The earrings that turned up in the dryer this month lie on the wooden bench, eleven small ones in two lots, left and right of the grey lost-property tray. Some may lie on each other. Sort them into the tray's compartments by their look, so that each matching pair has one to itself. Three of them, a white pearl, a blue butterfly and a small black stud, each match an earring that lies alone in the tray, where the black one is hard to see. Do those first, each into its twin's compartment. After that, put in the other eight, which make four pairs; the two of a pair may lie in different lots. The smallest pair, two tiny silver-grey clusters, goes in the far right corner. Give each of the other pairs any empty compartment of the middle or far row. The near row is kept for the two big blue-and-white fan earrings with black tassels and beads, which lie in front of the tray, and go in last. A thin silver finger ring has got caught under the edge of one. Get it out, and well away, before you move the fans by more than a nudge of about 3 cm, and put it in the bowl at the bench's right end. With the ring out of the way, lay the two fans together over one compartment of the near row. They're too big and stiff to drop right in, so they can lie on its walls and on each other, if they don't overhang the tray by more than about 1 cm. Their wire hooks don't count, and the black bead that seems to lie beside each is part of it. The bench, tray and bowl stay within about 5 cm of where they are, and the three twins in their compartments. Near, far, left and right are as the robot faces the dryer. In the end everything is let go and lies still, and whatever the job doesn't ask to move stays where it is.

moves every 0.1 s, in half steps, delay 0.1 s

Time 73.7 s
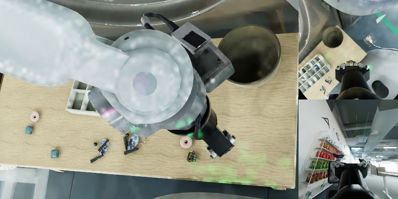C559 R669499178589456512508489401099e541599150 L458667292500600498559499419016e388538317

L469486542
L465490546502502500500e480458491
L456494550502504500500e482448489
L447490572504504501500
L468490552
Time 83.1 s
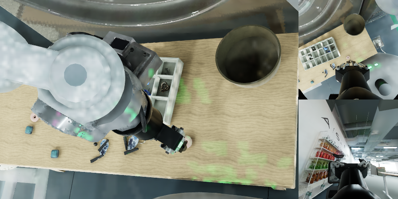C559 R669499178589456512508489401099e541599150 L439665295500600498580499440016e365539312

L477490569502518500500
L477496569502516500500
L476500573502520500500e508460497
L477502567502518502500e520450499
L480498570505522503500
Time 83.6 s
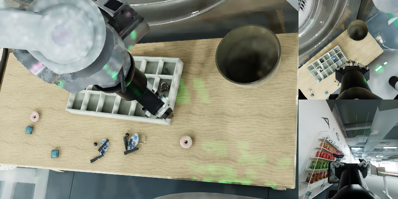C559 R669499178589456512508489401099e541599150 L433665310500600497567497426016e362533310

L486502561504524501500
L482508550502518500500e529466503
L484508539502520502500e539460505
L491504542504524501500
L496504533502522502500
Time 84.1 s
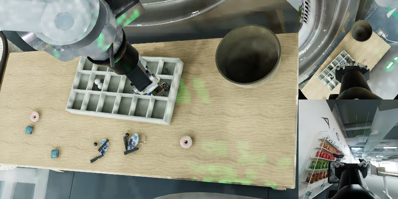C559 R669499178589456512508489401099e541599150 L430666322500600498551499414016e368525310

L493510517500510502500e541474505
L497514507e552470505
L499512506
L503510506
L500514502e545480504
